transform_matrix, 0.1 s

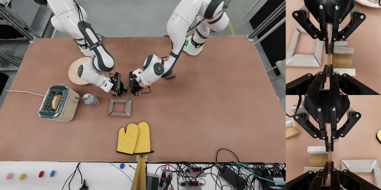R 488 -121 117, 2 58 -82, 100 -2 1, 10. L 489 -66 117, 0 -50 -87, -100 1 0, 10. Camera 828 28 931, -35 -1 -94, 0 100 -1
right matrix: 0.006 1.000 0.020 0.488 0.816 -0.017 0.578 -0.121 0.578 0.012 -0.816 0.117; gripper: 0.010
left matrix: -0.008 -1.000 -0.002 0.489 -0.867 0.008 -0.499 -0.066 0.499 -0.002 -0.867 0.117; gripper: 0.010

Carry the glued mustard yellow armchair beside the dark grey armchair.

right matrix: 0.005 1.000 0.006 0.487 0.791 -0.008 0.612 -0.121 0.612 0.002 -0.791 0.085; gripper: 0.000
left matrix: 0.003 -1.000 -0.005 0.488 -0.895 0.000 -0.446 -0.067 0.446 0.006 -0.895 0.085; gripper: 0.000
